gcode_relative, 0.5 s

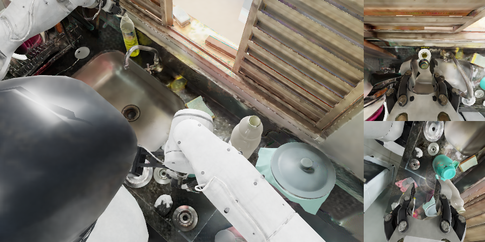R 248 -60 459, -7 12 -99, 85 53 0, 48. L 570 477 405, 57 2 -82, 3 -100 0, 26. Camera 125 -183 1179, 31 26 -92, 64 -77 0

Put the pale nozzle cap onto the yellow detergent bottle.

T1 G91 G1 X0.0 Y0.0 Z0.0 A0.0 B0.0 C0.0 S48.4
T2 G91 G1 X15.9 Y0.6 Z-17.0 A0.0 B0.0 C0.0 S0.0
